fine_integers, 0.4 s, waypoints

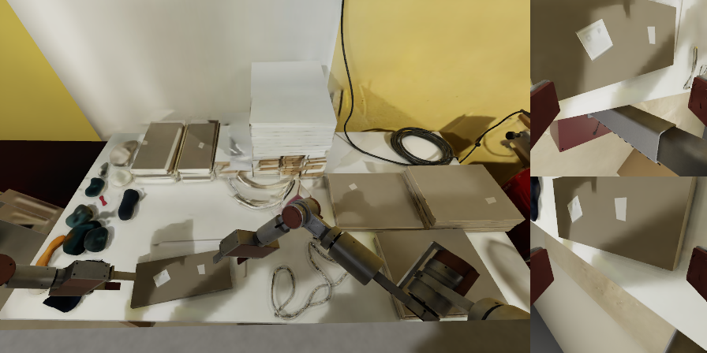R 374 124 155, -6 64 -76, 20 -74 -64, 83. L 314 436 154, 18 -62 -76, 9 -76 64, 83. Base. Head 0 50. Camera 58 3 934, 65 0 -76, -2 -100 -1
37432,12412,15524,-24221,-2720,-201,8320,31359,43625,15425,24383,1845,1829,8348,0,0,0,-5,8723

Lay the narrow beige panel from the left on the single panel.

37405,12431,15543,-24212,-2720,-195,8393,31357,43623,15424,24375,1840,1818,8400,8,1266,0,0,8695
